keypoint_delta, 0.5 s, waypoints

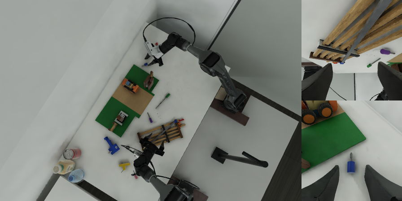R -10 1403 475, -64 70 -31, -42 1 91, 38. L 34 1371 14, 37 71 60, -84 -1 54, 69. Camera 1440, 0 99 17, 100 0 0

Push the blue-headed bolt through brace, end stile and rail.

R486519492503499496497498504 L500500500496499503503500498
